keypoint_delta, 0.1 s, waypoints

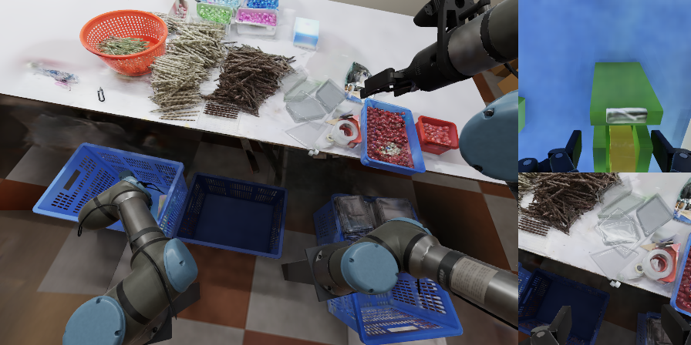R 313 318 381, -11 88 46, 98 2 19, 88. L -651 1379 380, 4 94 -35, 100 0 10, 72. Camera 739, 8 89 44, 100 -9 0

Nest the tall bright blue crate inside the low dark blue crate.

L499497502505500500496499499
